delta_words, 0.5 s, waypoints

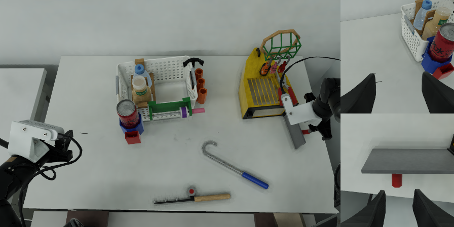R 419 748 325, 17 98 4, -13 -1 99, 28. L -290 587 239, 19 58 79, 97 0 -24, 49. Camera 854, -2 90 44, 100 3 0

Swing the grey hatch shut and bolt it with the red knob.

R right 9 down 54 near 2 tipnear 1 open 1 L right 0 tipaway 0 open 1
